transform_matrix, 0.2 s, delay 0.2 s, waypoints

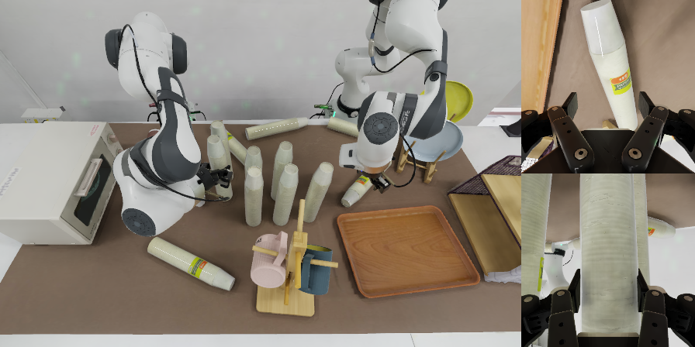R 492 -142 174, -79 34 -52, -39 -92 -1, 50. L 489 342 98, -24 32 -92, -87 -49 6, 76. Camera 976 -44 797, -59 3 -81, 2 100 2
right matrix: 0.481 -0.389 -0.786 0.492 -0.192 -0.921 0.339 -0.142 -0.856 -0.012 -0.517 0.174; gripper: 0.050
left matrix: 0.435 -0.867 -0.243 0.489 -0.808 -0.495 0.321 0.342 -0.399 0.056 -0.915 0.098; gripper: 0.076

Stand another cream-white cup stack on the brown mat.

right matrix: 0.452 -0.399 -0.798 0.493 -0.201 -0.917 0.344 -0.134 -0.869 0.005 -0.494 0.176; gripper: 0.009
left matrix: 0.527 -0.707 -0.471 0.488 -0.692 -0.679 0.245 0.346 -0.493 0.197 -0.847 0.086
